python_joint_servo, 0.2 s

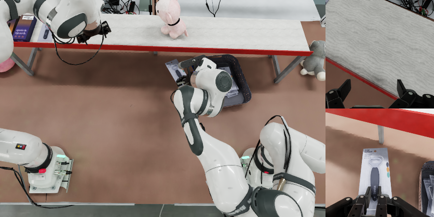R joints -30 -72 85 -147 98 136 -32, 373 -140 210, 54 29 -79, 43 -90 -4, 17. L joints -10 -8 -23 -122 17 124 -67, 502 274 330, 30 14 -94, 45 -89 1, 89. Camera -165 -25 1075, 40 -2 -92, 0 -100 2
right.servo_j([-0.515, -1.255, 1.489, -2.573, 1.710, 2.366, -0.550])
right.gripper.move(0.017)
left.servo_j([-0.180, -0.133, -0.400, -2.136, 0.291, 2.168, -1.173])
left.gripper.move(0.089)

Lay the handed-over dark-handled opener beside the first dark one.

right.servo_j([-0.477, -1.242, 1.421, -2.537, 1.611, 2.317, -0.493])
right.gripper.move(0.000)
left.servo_j([-0.211, -0.101, -0.463, -2.075, 0.311, 2.074, -1.335])
